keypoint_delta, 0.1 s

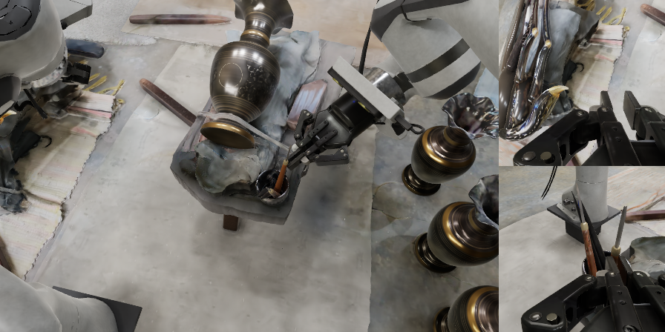R 78 542 338, -78 38 -50, -54 1 84, 8. L -325 399 415, -40 74 54, 90 43 8, 19. Camera 899, 0 86 52, 100 0 0

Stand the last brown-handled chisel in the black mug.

R500499501496501506504501494 L500500500504502500496498500
